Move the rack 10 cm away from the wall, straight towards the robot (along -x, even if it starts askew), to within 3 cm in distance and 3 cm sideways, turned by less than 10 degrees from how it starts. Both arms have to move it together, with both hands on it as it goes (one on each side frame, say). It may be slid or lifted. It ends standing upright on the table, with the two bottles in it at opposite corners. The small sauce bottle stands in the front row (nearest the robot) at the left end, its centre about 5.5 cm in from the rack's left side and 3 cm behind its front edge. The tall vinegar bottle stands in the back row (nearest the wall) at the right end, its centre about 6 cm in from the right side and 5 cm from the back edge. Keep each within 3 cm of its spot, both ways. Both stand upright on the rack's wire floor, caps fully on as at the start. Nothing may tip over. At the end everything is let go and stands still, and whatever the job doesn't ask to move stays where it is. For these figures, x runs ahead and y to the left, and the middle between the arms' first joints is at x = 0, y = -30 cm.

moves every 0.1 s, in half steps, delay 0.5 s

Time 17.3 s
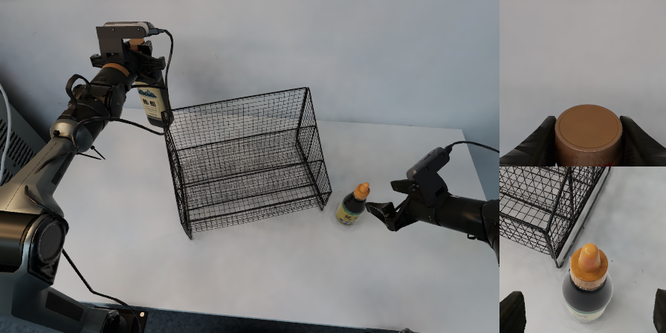C558 R569653326458571557580498560075 L441612400507526596600502492033

L559370484520514498490
L568360478522516496490
L581354466520520494490
L561374468520516494490
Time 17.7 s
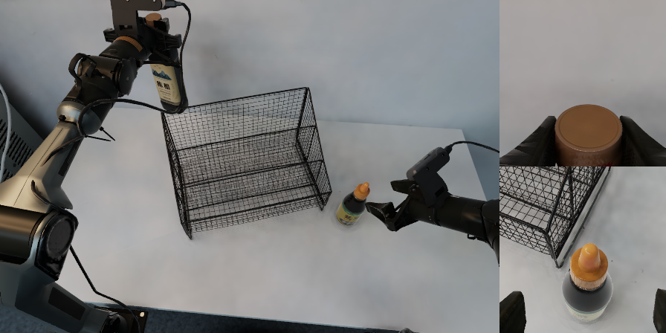C558 R569653326458571557580498560075 L452600402514526596599502485033

L572370455520520494490
L572382449520518494490
L573390441520520494490
L574396435517520492490
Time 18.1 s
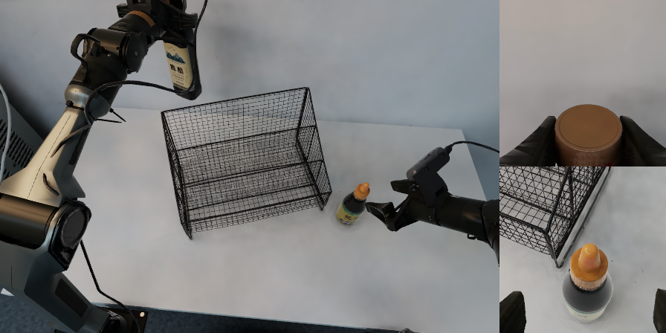C558 R569653326458571557580498560075 L463589404522525594597502477033

L549406445517514492490
L547414443517514492490
L553422439517516490490
L562422434517518490490
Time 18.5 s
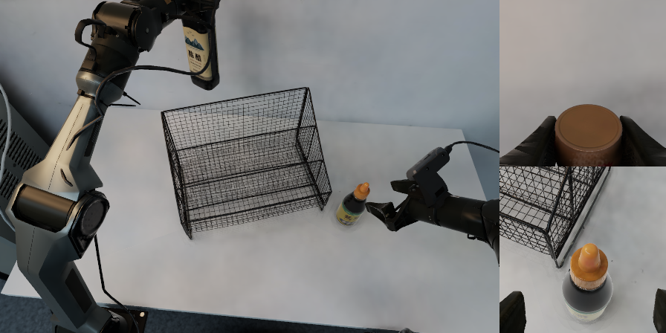C558 R569653326458571557580498560075 L477580401532525591594502466033

L547422443517514490490
L549424441519514488490
L553426439519514486490
L551428441519514486490
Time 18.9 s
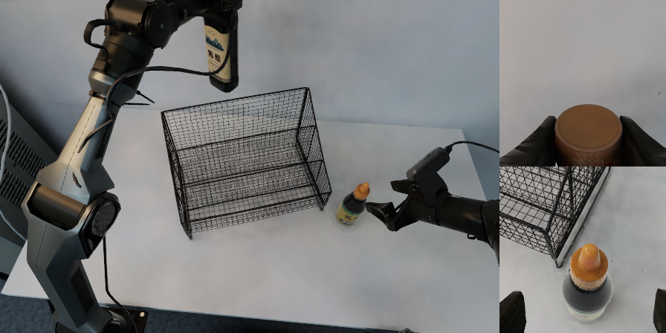C558 R569653326458571557580498560075 L488577395540526588591502458033

L557430438521516484490
L557432442522516482490
L538430452522512482490
L530428457522510482490
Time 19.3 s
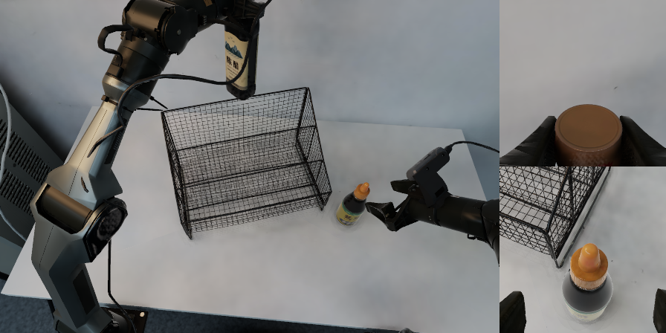C558 R569653326458571557580498560075 L499577389548527584587502450033

L522426460524508482490
L519424462526506481490
L507416465526506481490
L503414470526504481490
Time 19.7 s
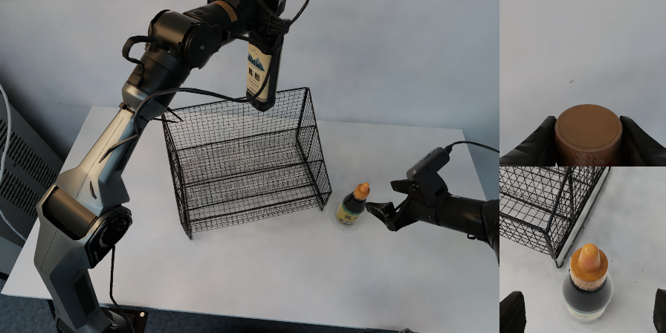C558 R569653326458571557580498560075 L511581384555527579582501443033

L499410472526504481490
L497410472526502479490
L499410470526504479490
L495410470524502482490
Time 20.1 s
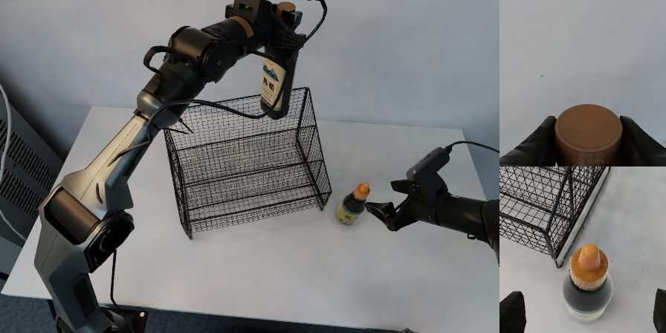C558 R569653326458571557580498560075 L517585382559526577579501439033

L495408470524502482490
L495408472524502482490
L493408472524502480490
L489406473524502482490
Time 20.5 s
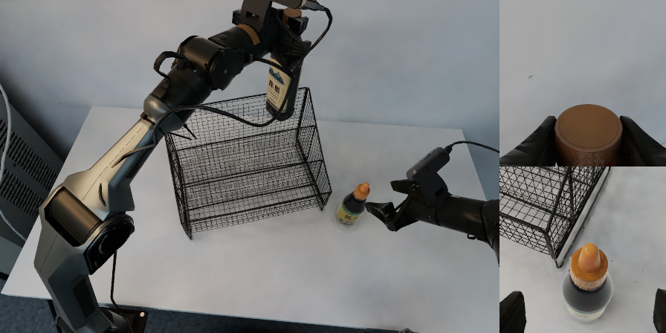C558 R569653326458571557580498560075 L520587382560523576578501438033

L487404473522502482490
L485400473522500482490
L483398473522500482490
L481398474522500482490
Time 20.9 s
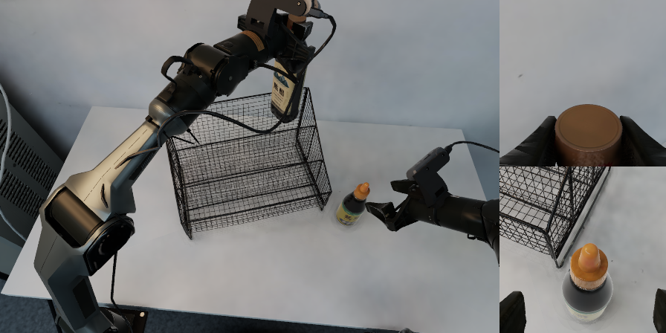C558 R569653326458571557580498560075 L522589381562522576577501437033

L481400474520500482490
L484410477519500484490
L490436483513500489490
L495468492508500495490
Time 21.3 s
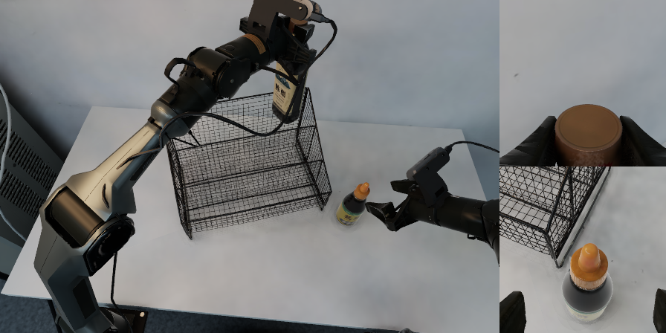C558 R569653326458571557580498560075 L523589381562521575577502436033

hold
L502510504
L502512504
L502512504
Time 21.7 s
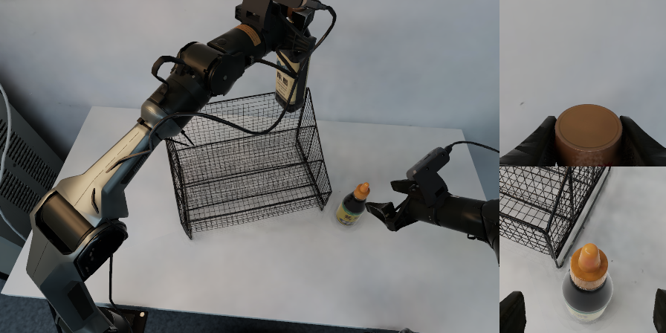C558 R569653326458571557580498560075 L521579379563511577577502436033

L502510504
L502510504
L502510504
L502508504
L500504502
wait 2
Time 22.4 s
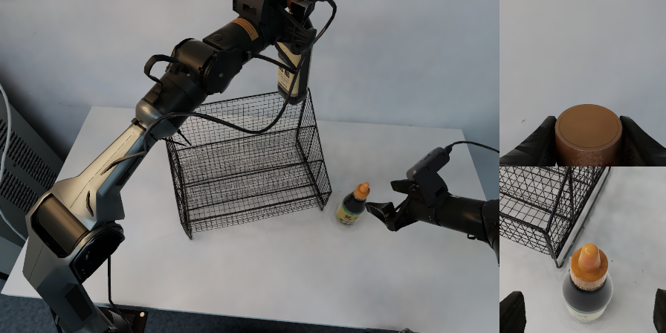C558 R569653326458571557580498560075 L521575378564508577577502436033

hold
R491516513500498500485 L500506500
R482534526500498500485 L500512502498500500490
R475546536500498498493 L502524502496500500490
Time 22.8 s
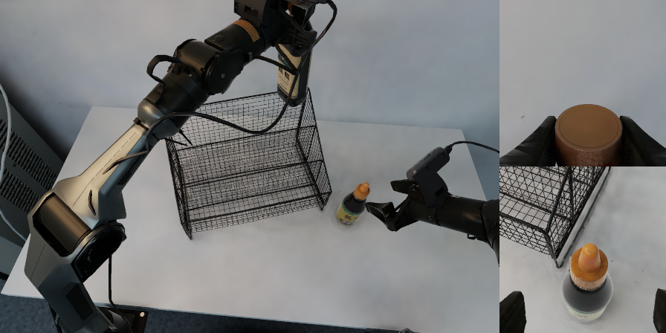C558 R569653326458571557580498560075 L521576378564509577577502436033

R474550543 L502528504
R476542540 L503538506496498500490
R479536536 L505542506
R483526528 L506546503498498500490
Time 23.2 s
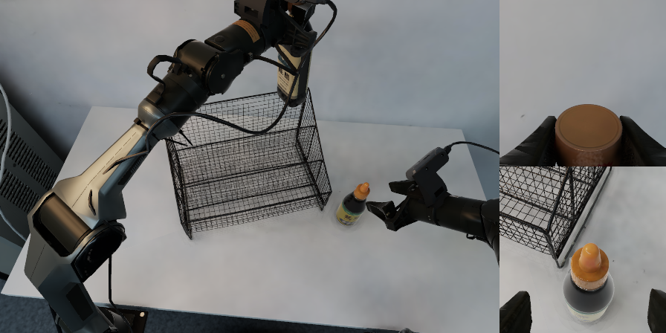C558 R568654326457571556579500561064 L521577378563510577577502436033

R488520521 L506552503
R493512513502500498460 L506554503498500500490
R497506508502500498460 L507554505
R498502504502500498460 L506552503500500498490
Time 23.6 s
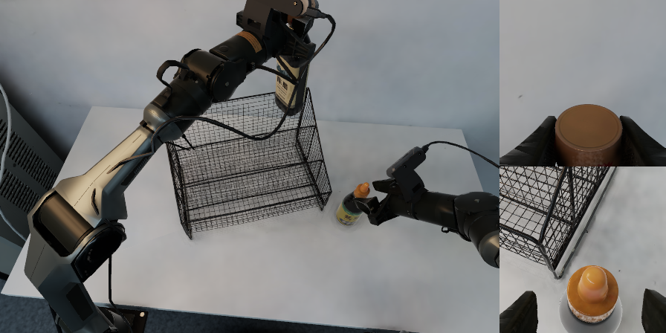C558 R564662332457571556579500561061 L522585380563514577577502436033

R498500502502500498472 L509556505500498498490
R498500502502500498472 L509562505
R498500502502500498472 L509566505498500498490
L509570505
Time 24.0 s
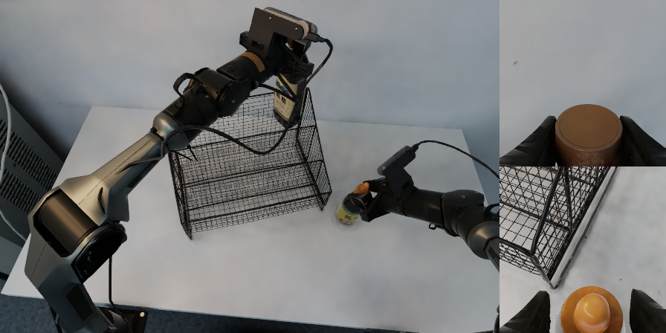C558 R562665335457571556579500561038 L523596381562517577578502437033

L506570503
L506570501
L504568502500502498490
L504564502
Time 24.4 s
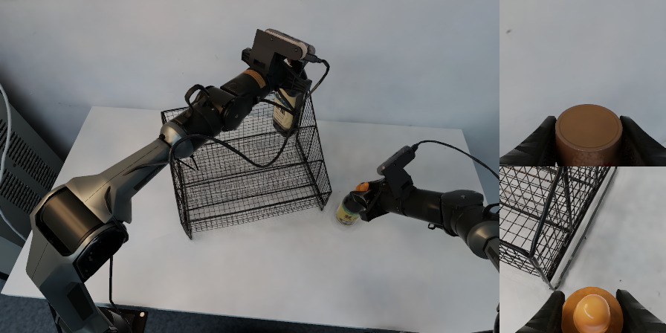C558 R562665335457571556579500561029 L523606381561518577578502437033

L502560502
L502548502
L502542500502502498490
L500530500
